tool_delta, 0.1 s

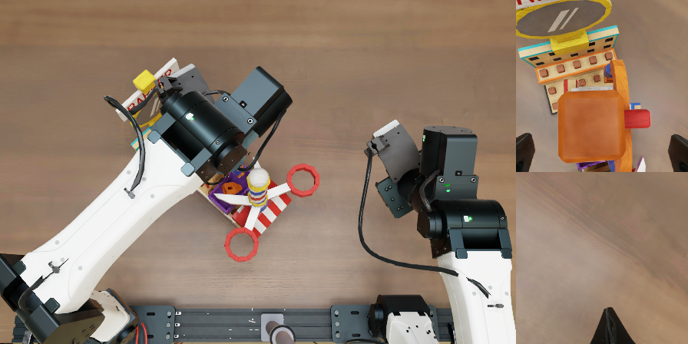R 240 701 220, -2 84 54, 83 -28 47, 0. L -78 633 263, -22 85 48, 85 -7 52, 85. Camera 896, 1 96 29, 100 -1 0

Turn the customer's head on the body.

R505508498496503500500 L499494506507500499501
